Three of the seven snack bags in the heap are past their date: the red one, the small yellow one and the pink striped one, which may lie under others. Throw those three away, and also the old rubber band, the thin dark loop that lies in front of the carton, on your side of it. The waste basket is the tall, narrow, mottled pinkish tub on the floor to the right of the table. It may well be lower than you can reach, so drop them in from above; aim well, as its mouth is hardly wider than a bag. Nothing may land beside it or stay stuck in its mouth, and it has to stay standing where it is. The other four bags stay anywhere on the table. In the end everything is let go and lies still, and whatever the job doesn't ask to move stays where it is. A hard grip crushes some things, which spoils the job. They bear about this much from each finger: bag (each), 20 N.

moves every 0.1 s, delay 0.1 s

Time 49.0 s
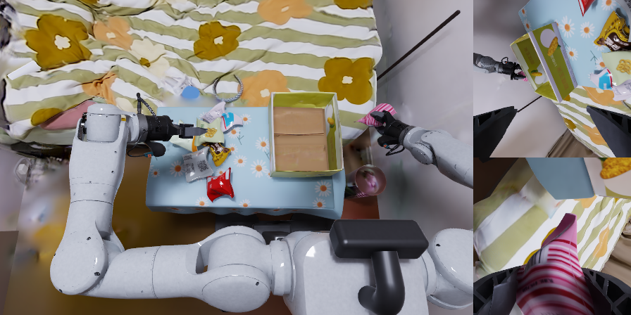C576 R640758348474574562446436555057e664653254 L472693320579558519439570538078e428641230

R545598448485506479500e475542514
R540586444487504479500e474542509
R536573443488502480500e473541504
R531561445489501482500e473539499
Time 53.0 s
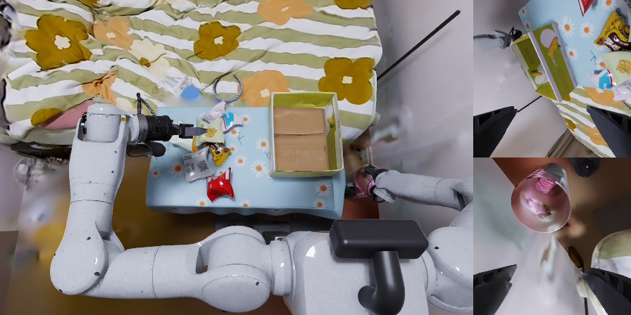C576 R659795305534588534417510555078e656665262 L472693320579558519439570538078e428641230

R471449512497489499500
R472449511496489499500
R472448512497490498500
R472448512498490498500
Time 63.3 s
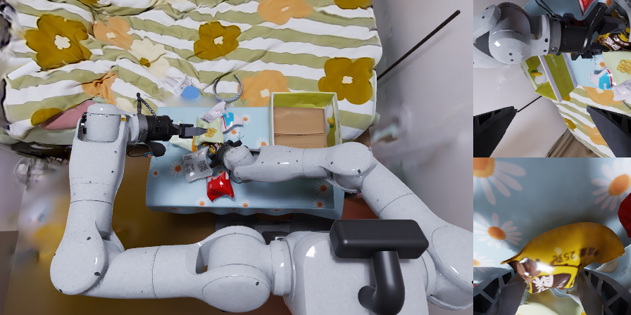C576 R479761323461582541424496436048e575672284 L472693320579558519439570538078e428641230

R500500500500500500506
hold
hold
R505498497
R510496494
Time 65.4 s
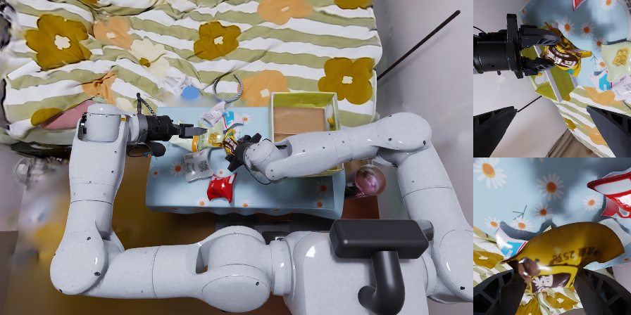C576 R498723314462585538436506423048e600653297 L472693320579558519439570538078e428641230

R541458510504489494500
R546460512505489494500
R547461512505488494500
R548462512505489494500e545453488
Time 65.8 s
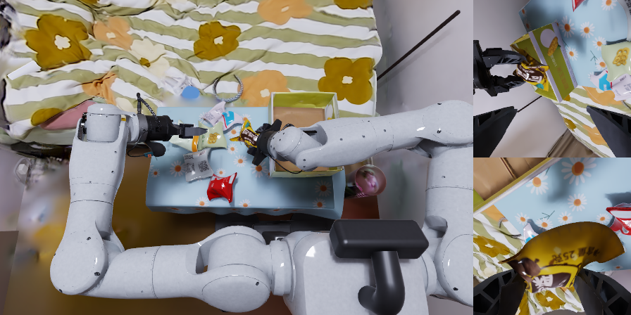C576 R515708316464586535452515414048e616639298 L472693320579558519439570538078e428641230

R547461513506489494500e543451482
R549461513506489492500
R550462512505489493500
R548461512506489494500
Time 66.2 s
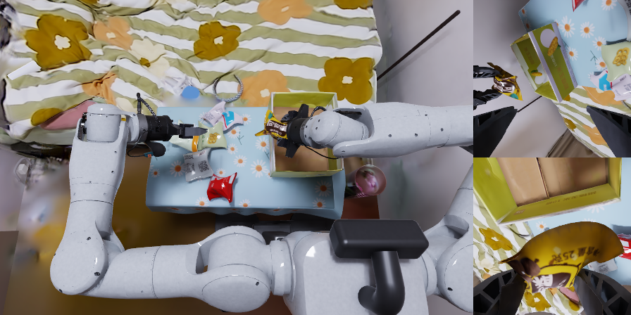C576 R534693320466588534471524407048e634622290 L472693320579558519439570538078e428641230

R548462511505490494500e535459462
R549461511505490493500e530457458
R550460513506490493500
R550461513506490493500
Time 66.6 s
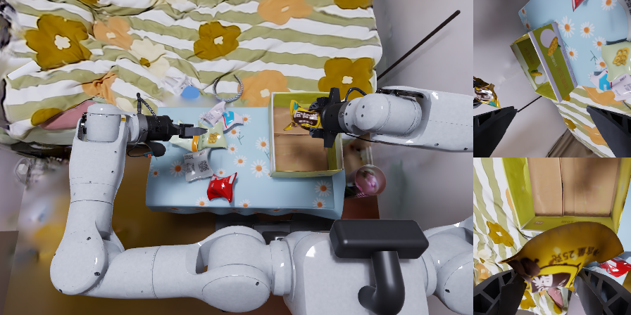C576 R553679322469589532491531405048e648609275 L472693320579558519439570538078e428641230

R550461512506490493500
R549460512506490494500e516478456
R549461512505490494500e513484460
R531475510504496496500
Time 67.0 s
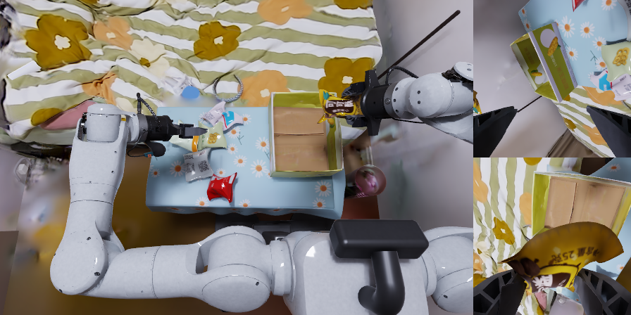C576 R572665325472590532512536408048e655601259 L472693320579558519439570538078e428641230

R510489506
hold
hold
hold
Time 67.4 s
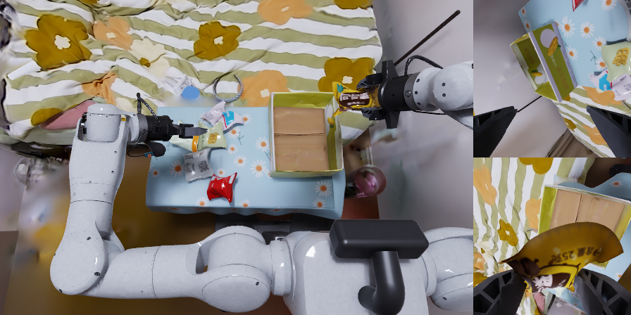C576 R577660327473590534514539409048e657599255 L472693320579558519439570538078e428641230

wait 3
R501503503e500501501
R504509509499501500500e499502505
R509518519498504500500e497504510
R515529527497506500500e496506515
R521542532496507499500e495509520
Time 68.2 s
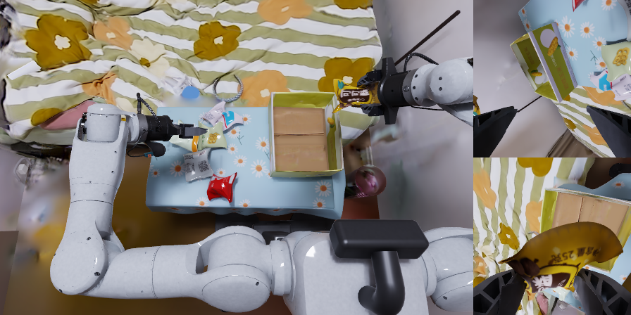C576 R580665332474590534511538408048e656601258 L472693320579558519439570538078e428641230

R529555535495508497500e493513524
R536568535495509495500e492517527
R545581532495510494500e491522529
R554592525494509492500e490527530
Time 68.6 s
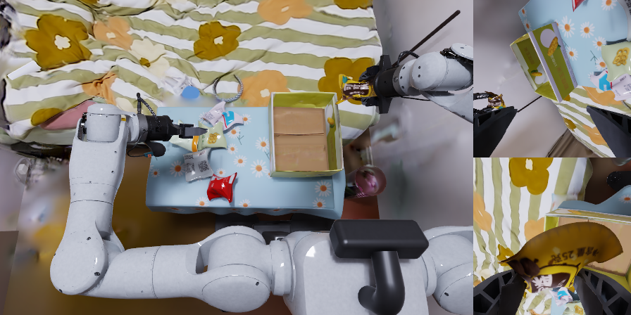C576 R593687347481593533501533406048e653607267 L472693320579558519439570538078e428641230

R563602517494508489500e488532530
R569608507494507486500e487538530
R575611493493505484500e487544527
R578609481494501483500e487548523
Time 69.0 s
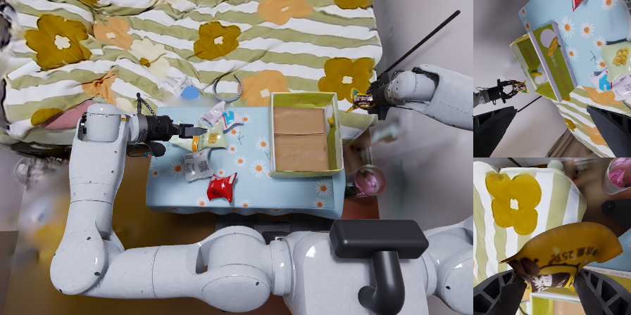C576 R619727355500596528495528404048e649620278 L472693320579558519439570538078e428641230

R580605470494497482500e486551518
R578598461494494481500e486555513
R573589455494491481500e485557507
R565580451494487483500e485557501
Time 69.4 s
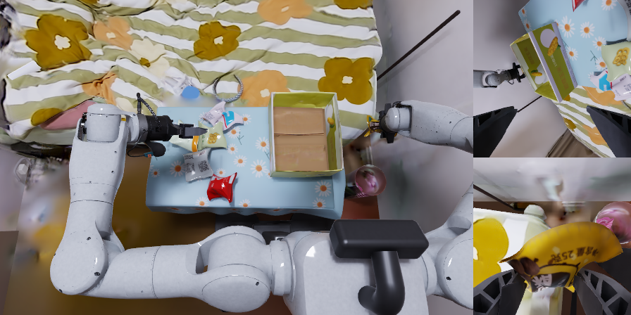C576 R651767344524594524507523403048e644640284 L472693320579558519439570538078e428641230

R556571451494484485500e485557495
R546563450493483488500e486555489
R534556452494481490500e486552485
R524549455494480492500e487548481
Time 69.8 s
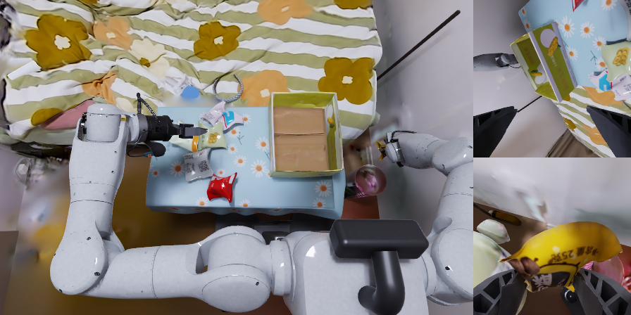C576 R673793327536590525532513406048e638662282 L472693320579558519439570538078e428641230

R512545457493480495500e487543479
R504539462494481497500e488538478
R498534464494483499500e490532478
R494529468495486500500e491526480
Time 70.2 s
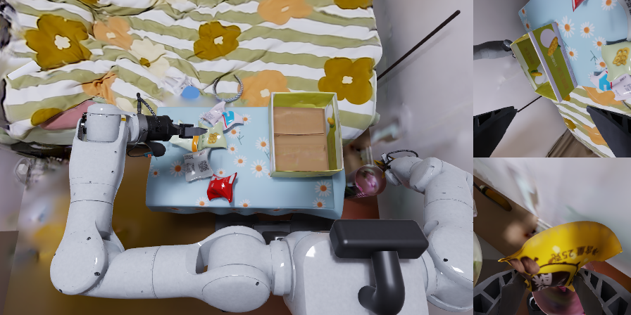C576 R678810311535590528557504418048e634678274 L472693320579558519439570538078e428641230

R492523474496488500500e493521483
R491517481497491501500e495514487
R494510489498495501500e497508492
R497504495e498504497
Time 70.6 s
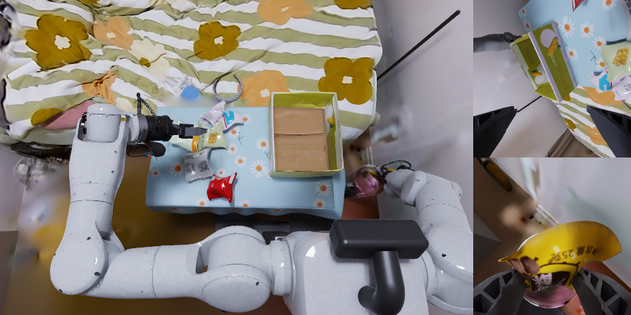C576 R676818302530591528568500427048e631685268 L472693320579558519439570538078e428641230

R497502499
R497502500
R497501501
R497501500
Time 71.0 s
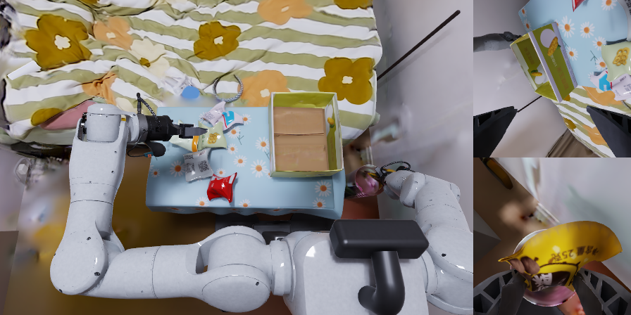C576 R675818302530591528569500428048e631686268 L472693320579558519439570538078e428641230

R497501500
R498501501
hold
hold
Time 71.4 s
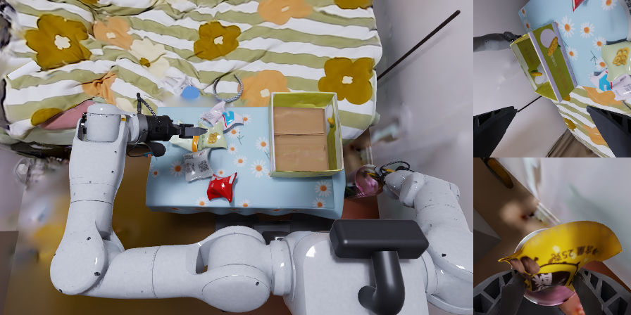C576 R675819302529591528570500428048e631686268 L472693320579558519439570538078e428641230

hold
hold
R500500499500500500532
R500500500500500500532
R500500500500500500519
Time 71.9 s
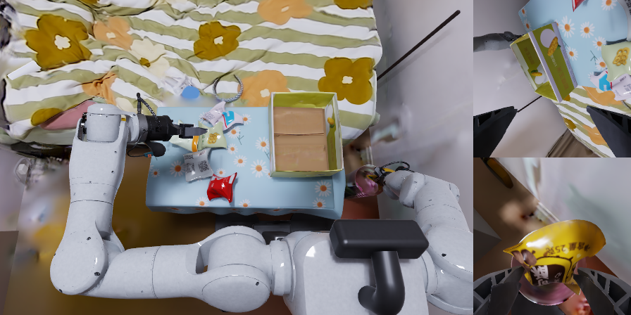C576 R675819302529591528570500428068e631686268 L472693320579558519439570538078e428641230

hold
hold
hold
hold
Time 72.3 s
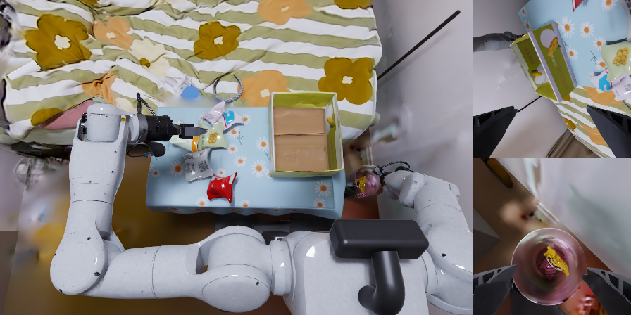C576 R675819302529591528570500428078e631685269 L472693320579558519439570538078e428641230

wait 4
R487480503499500502500
R474461505499501503500
R469448512499502503500
R468448513499501504500
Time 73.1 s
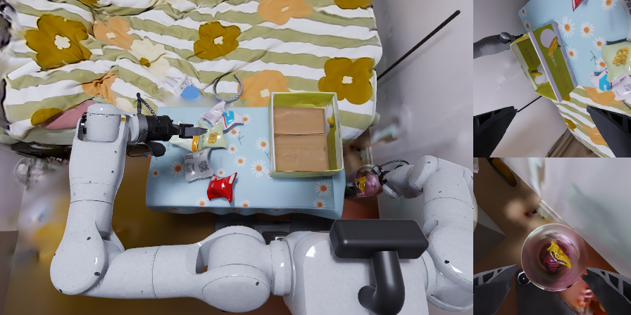C576 R668810302528592527569500428078e633673279 L472693320579558519439570538078e428641230

R469449511499501504500
R471449510499502503500e494445523
R470450510499501503500e490446519
R468450511499500503500
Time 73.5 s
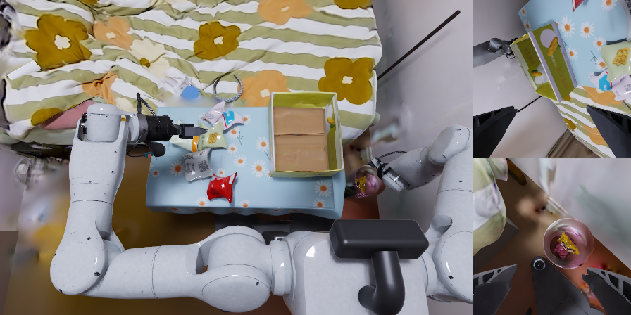C576 R655790305524594524568502426078e633650290 L472693320579558519439570538078e428641230

R469450510499501503500
R469450510500501503500
R469450510500501503500
R469450510499501503500
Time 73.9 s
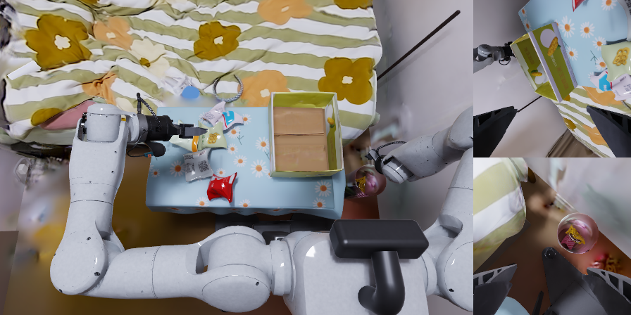C576 R642770307520596522566503425078e630629293 L472693320579558519439570538078e428641230

R468450511499501503500
R468450511500500503500
R467450510500500504500
R467450510499501504500
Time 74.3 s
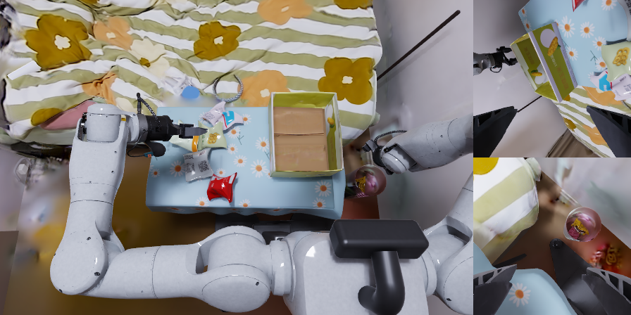C576 R630751310516597519565504424078e626609290 L472693320579558519439570538078e428641230

R467450511500501503500
R467450512500500503500
R466450510500500504500
R467450511501500504500
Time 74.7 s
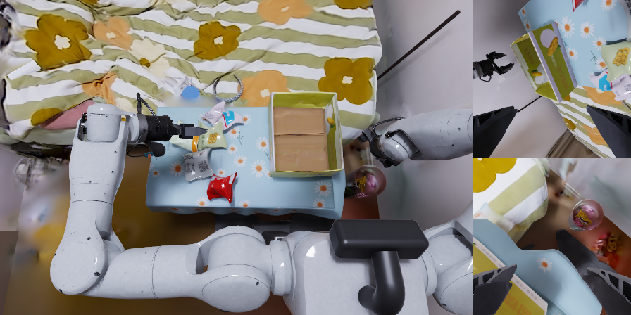C576 R617731312512598516563505423078e622593281 L472693320579558519439570538078e428641230

R467450510500500503500
R467450511500500503500
R467450511500500503500
R467450510500500503500
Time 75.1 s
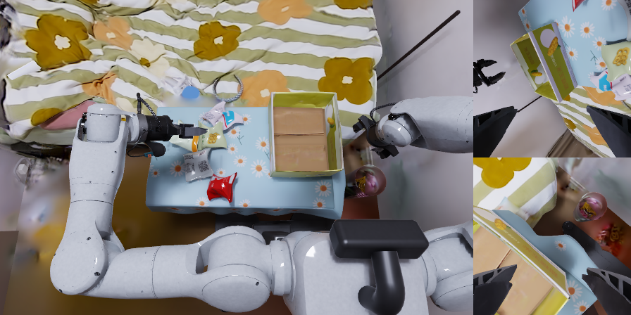C576 R604712315508599513562505421078e619580271 L472693320579558519439570538078e428641230

R467450512501500503500
R467450512501500503500
R480470509
R493489506
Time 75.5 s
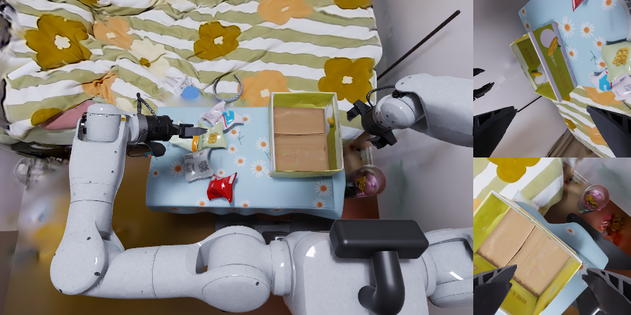C576 R591693318504599512561507421078e617574262 L472693320579558519439570538078e428641230

hold
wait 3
R497501502500500501500e500501502
R488505507500503503500e497504509
R476512515501506505500e491509520
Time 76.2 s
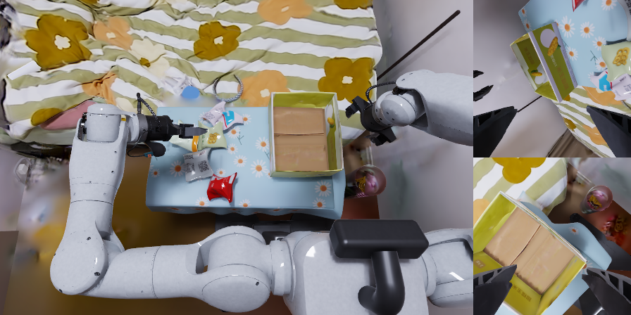C576 R589692319503599513560509420078e616574262 L472693320579558519439570538078e428641230

R464519520501509506500e486515529
R453526521499511508500e482522537
R442533520498513509500e479530542
R434540515496515510500e476538544
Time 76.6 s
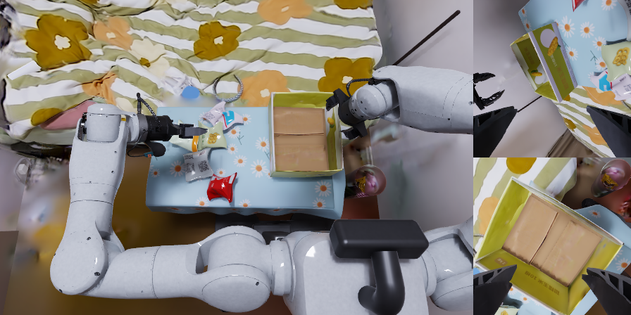C576 R573700327494599514545515412078e611581273 L472693320579558519439570538078e428641230

R425546506494517511500e473545543
R421549497491519511500e472552541
R418551484487520511500e472558536
R419550472484521510500e472562529
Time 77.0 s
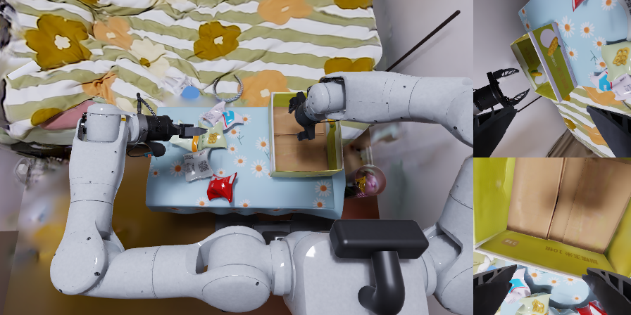C576 R543717330482598508516511402078e600599290 L472693320579558519439570538078e428641230

R421547460481520509500e472564522
R426541451479520507500e473563514
R434533446477519505500e475560507
R441525444477516505500e478554502
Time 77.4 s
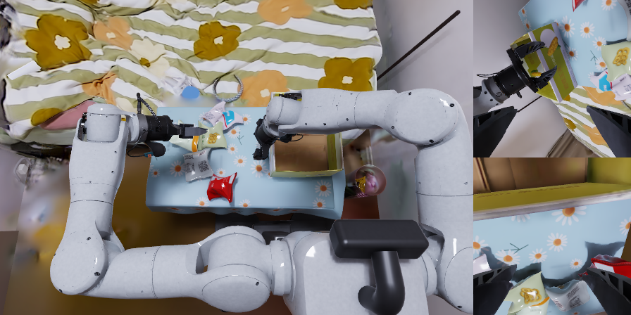C576 R512734314471595489485484402078e589623298 L472693320579558519439570538078e428641230

R450518448478514503500e481547498
R461512454481511502500e484539495
R471507466486508502500e489528495
R484504480491504501500e493517496
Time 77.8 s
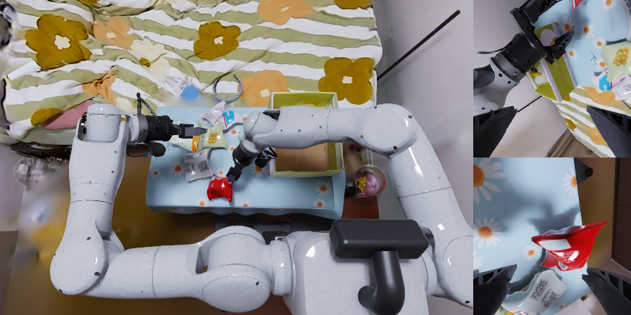C576 R493740294463587468469456416078e582640297 L472693320579558519439570538078e428641230

R494502493496501500500e497508498
hold
hold
hold
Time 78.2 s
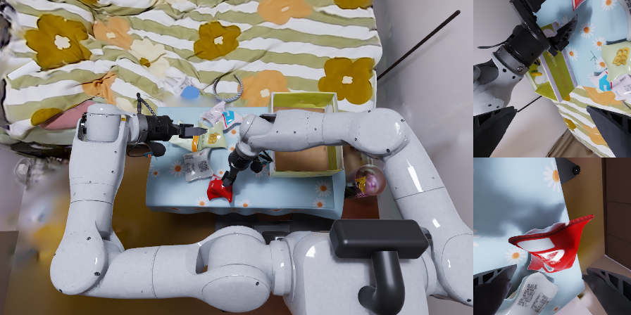C576 R490741291462585464467451419078e580644296 L472693320579558519439570538078e428641230

hold
R496508497503499500500e495506498
R486522490507497500500e486515493
R483524485506497500500e483518491
R491513489e490511495
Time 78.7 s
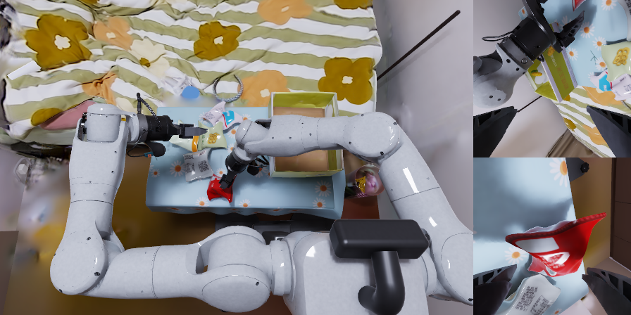C576 R487746289463587469469456415078e578646295 L472693320579558519439570538078e428641230

R499505499
R501502502
hold
hold
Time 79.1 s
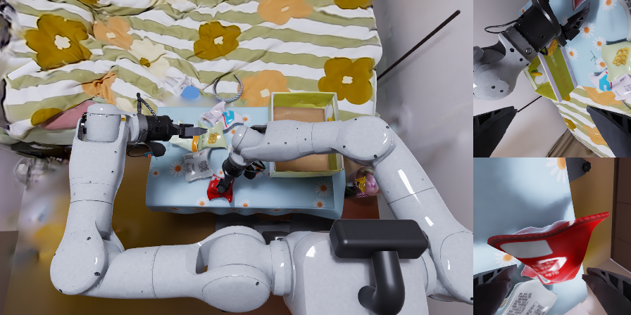C576 R485748288463588469470457415078e576649294 L472693320579558519439570538078e428641230

R501502500
R500503499
R499504499
R499504500
R499504500
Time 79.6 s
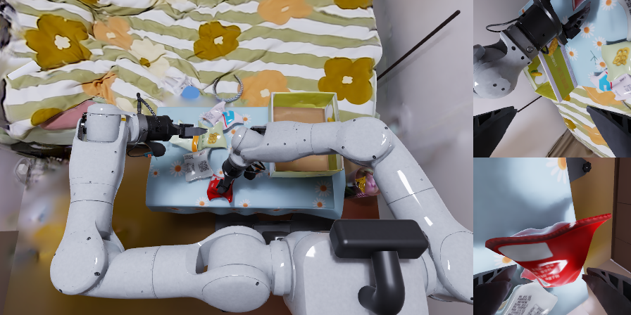C576 R485749287463588469470457415078e575649294 L472693320579558519439570538078e428641230

R499504499
R499504499
R499504499
R499503499
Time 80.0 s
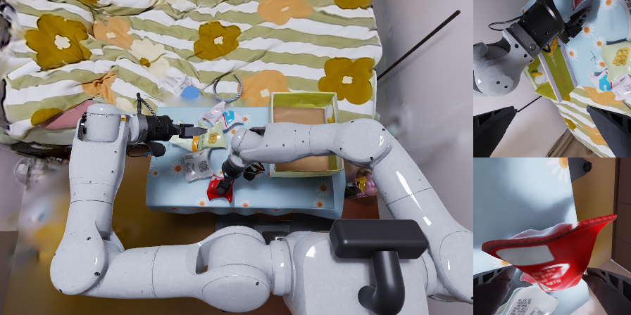C576 R485751287463588469470457415078e575651293 L472693320579558519439570538078e428641230

R499503499e502508498
R499503500e502509499
R498502500
R499503501
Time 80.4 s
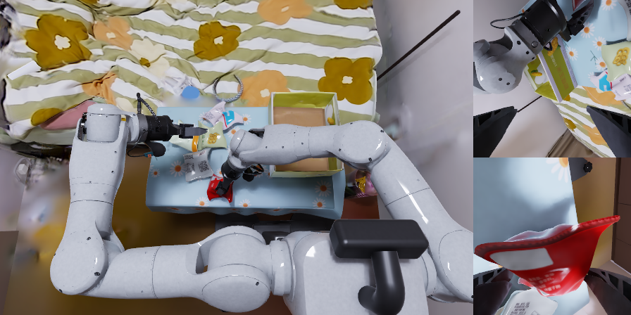C576 R484752286463588469470458415078e575653293 L472693320579558519439570538078e428641230

R499503500
R498503498
R499503499
R499503499
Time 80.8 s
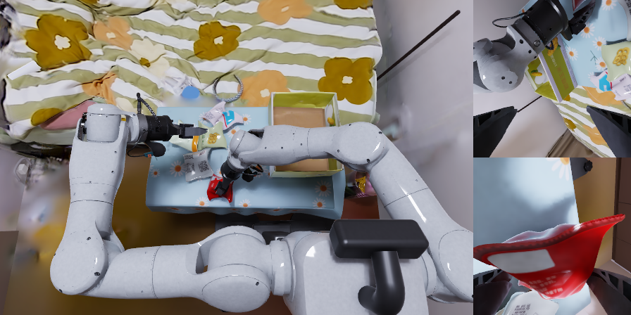C576 R484753286463588469470457415078e574654292 L472693320579558519439570538078e428641230

R499503499
R499503499
R499504500
R499503500
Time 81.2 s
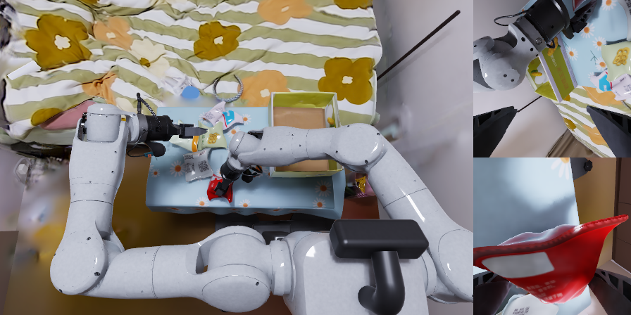C576 R483754285463588469470457415078e573655292 L472693320579558519439570538078e428641230

R499503499
R499504499e501508498
R499504500e501509497
R499503500
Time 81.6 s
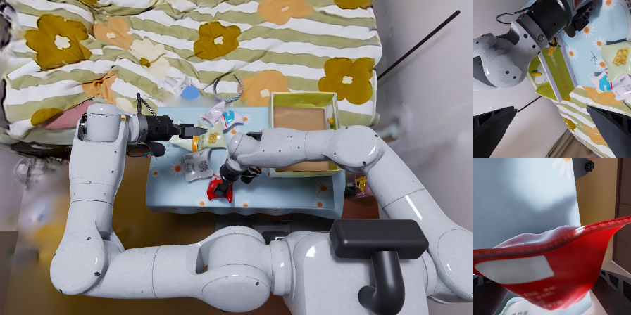C576 R483756285463588469470458414078e573656291 L472693320579558519439570538078e428641230

R499502501
hold
hold
hold
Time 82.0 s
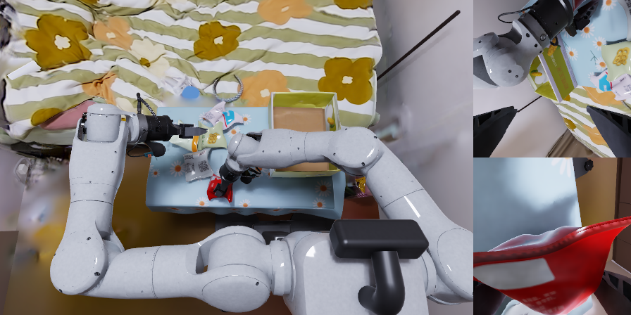C576 R482756285463588469470457415078e573658290 L472693320579558519439570538078e428641230

hold
R500500500501499500495
R500500500500499500495
R500500500500500500491
R501501501501500499491
R500500500500500500491
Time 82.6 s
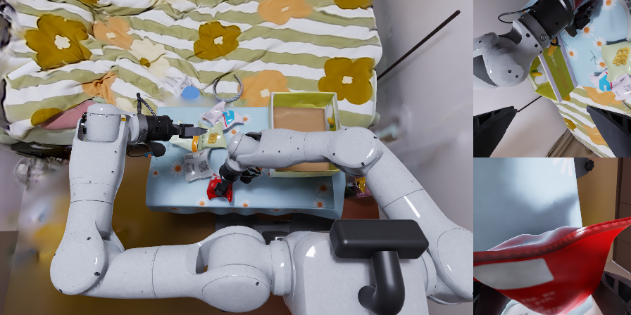C576 R482756285463588470470458414071e573658290 L472693320579558519439570538078e428641230

R500500500500500500491
R501500500500500500495
R501500501500500500495
R500500501500500500495
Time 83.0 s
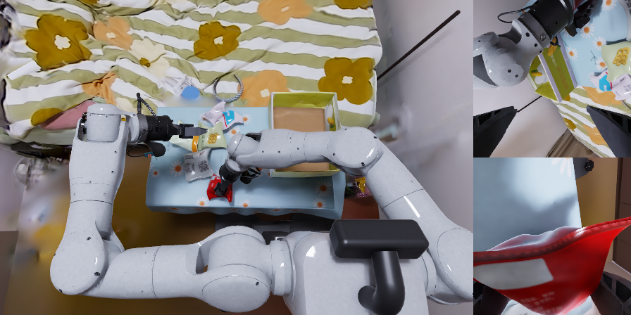C576 R482756285463588469470458414069e573658290 L472693320579558519439570538078e428641230

R500500501500500500506
hold
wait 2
R513481500
R526462500
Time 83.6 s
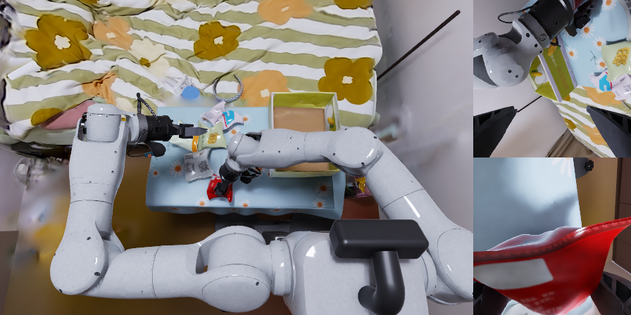C576 R483755284464588469470458414069e574656291 L472693320579558519439570538078e428641230

R522449503501500501500
R513445502502499502500
R520450505503498504500
R532458510503498504500e539458509
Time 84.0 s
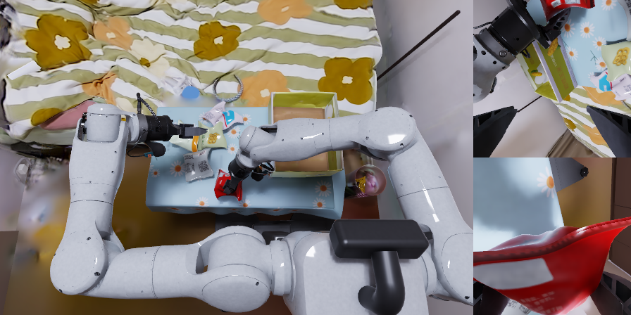C576 R492737285463588470471459413069e588644298 L472693320579558519439570538078e428641230

R541463513503499504500e543457505
R545465513504498503500
R547467514504498503500
R546466512504499503500
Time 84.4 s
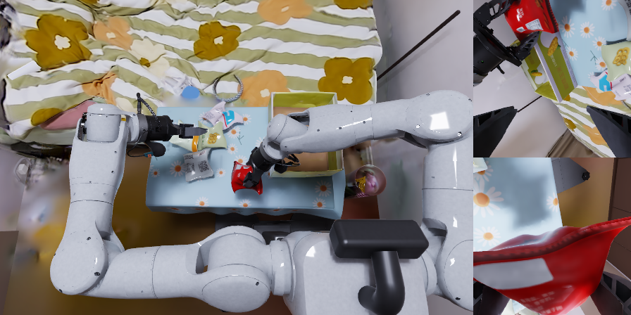C576 R508722289459587473476461411069e606629299 L472693320579558519439570538078e428641230

R546466512504499503500
R545466512503498504500e547468480
R545466513503499504500e545469475
R546466514504499503500
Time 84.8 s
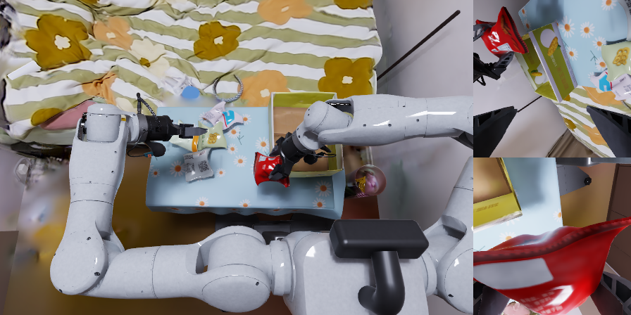C576 R527708294455586476481464409069e626618292 L472693320579558519439570538078e428641230

R546466513504499503500
R545466513504500504500
R545466513504500504500
R544466513504499504500e533485461
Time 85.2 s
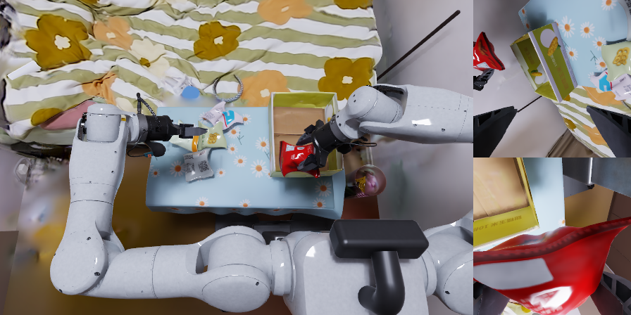C576 R546694298451585479485468406069e644610279 L472693320579558519439570538078e428641230

R544466514504499504500e528486461
R545466515504500503500
R545465515504500504500
R544465515504500504500
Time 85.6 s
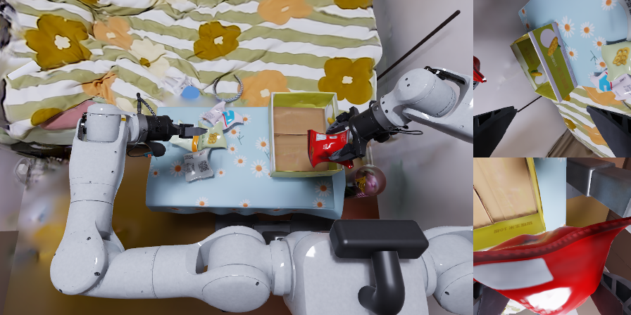C576 R565681302448583481489471405069e656607264 L472693320579558519439570538078e428641230

R544465515504500504500
R544465515505500504500
R525479510503501503500
R506492505
